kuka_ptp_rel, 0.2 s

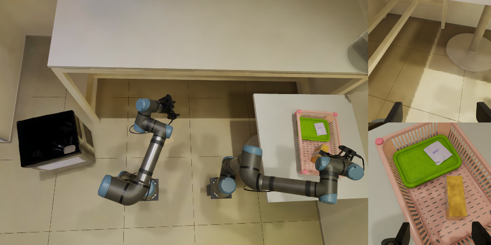R joints -15 -88 50 -59 -62 -73, 134 -785 980, 44 -25 -86, -50 -86 -1, 76. L joints 69 -101 97 -117 -123 43, 472 84 844, 20 -69 -70, -96 -28 0, 87. Camera -122 195 2373, 31 -10 -95, -3 -100 9

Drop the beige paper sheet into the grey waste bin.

R: GRIP(75.4)
L: PTP_REL {A1 -0.13, A2 2.07, A3 0.61, A4 -1.81, A5 0.34, A6 -0.06}
L: GRIP(87.3)
